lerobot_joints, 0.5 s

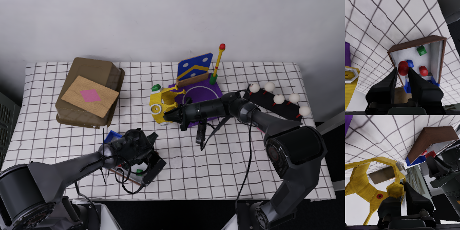R joints 19 109 -60 83 57 73, 313 4 141, 3 90 -44, -93 19 33, 5. L joints -53 91 -53 11 53 72, 198 94 89, 15 6 -99, -74 67 -8, 25. Camera 0 3 850, 41 -2 -91, -1 -100 1
{"right_j1.pos": 19.4, "right_j2.pos": 108.8, "right_j3.pos": -59.6, "right_j4.pos": 83.1, "right_j5.pos": 57.1, "right_j6.pos": 73.0, "right_grip.pos": 5, "left_j1.pos": -52.7, "left_j2.pos": 90.7, "left_j3.pos": -53.2, "left_j4.pos": 10.8, "left_j5.pos": 52.9, "left_j6.pos": 72.3, "left_grip.pos": 25}

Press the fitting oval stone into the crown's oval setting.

{"right_j1.pos": 19.4, "right_j2.pos": 108.8, "right_j3.pos": -59.6, "right_j4.pos": 83.1, "right_j5.pos": 57.1, "right_j6.pos": 73.0, "right_grip.pos": 0, "left_j1.pos": -48.1, "left_j2.pos": 83.2, "left_j3.pos": -53.1, "left_j4.pos": 10.3, "left_j5.pos": 48.1, "left_j6.pos": 57.3, "left_grip.pos": 10}
